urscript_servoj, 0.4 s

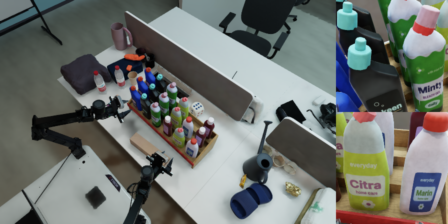R joints 31 58 32 15 22 2, 342 -181 235, 97 14 -21, 15 -99 4, 59. L joints -27 62 59 -10 -13 12, 367 170 326, 94 -22 -27, -29 -93 -23, 57. Camera 46 -476 1364, 37 37 -85, 71 -70 1
servoj([0.5440, 1.0087, 0.5547, 0.2618, 0.3906, 0.0370]) # right
rq_move(86) # right
servoj([-0.4706, 1.0899, 1.0215, -0.1664, -0.2292, 0.2020]) # left
rq_move(90) # left

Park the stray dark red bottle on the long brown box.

servoj([0.5950, 1.2075, 0.8359, 0.1056, 0.3767, 0.0760]) # right
rq_move(88) # right
servoj([-0.3972, 0.8562, 0.8105, -0.1388, -0.2619, 0.1061]) # left
rq_move(88) # left
